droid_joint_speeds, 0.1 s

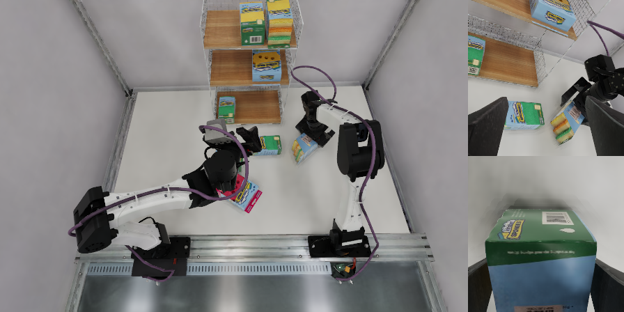R joints 8 119 86 -43 21 53, 425 -275 37, 27 -32 -91, -75 -66 1, 86. L joints -66 74 52 23 -56 -28, 277 15 313, 99 -16 0, -15 -86 49, 77. Camera -158 15 939, 49 3 -87, 0 -100 -4

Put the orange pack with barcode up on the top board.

[0.00, 0.00, 0.00, 0.00, 0.00, 0.00, 0.00, 0.00, 0.00, 0.00, 0.00, 0.00, 0.00, 0.10]
